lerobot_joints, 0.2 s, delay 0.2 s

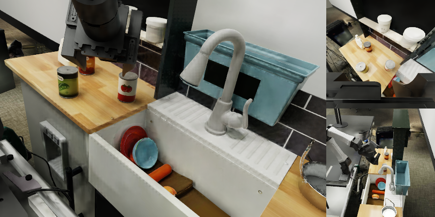R joints -11 59 40 -37 -38 -41, 246 36 248, 55 52 -65, 67 -74 -2, 71. Camera -26 -315 442, 69 50 -52, 65 -74 15
{"j1.pos": -10.9, "j2.pos": 58.9, "j3.pos": 39.9, "j4.pos": -36.5, "j5.pos": -38.1, "j6.pos": -40.5, "grip.pos": 95}

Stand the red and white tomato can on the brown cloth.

{"j1.pos": 1.1, "j2.pos": 55.8, "j3.pos": 33.6, "j4.pos": -20.4, "j5.pos": -14.6, "j6.pos": -12.4, "grip.pos": 95}
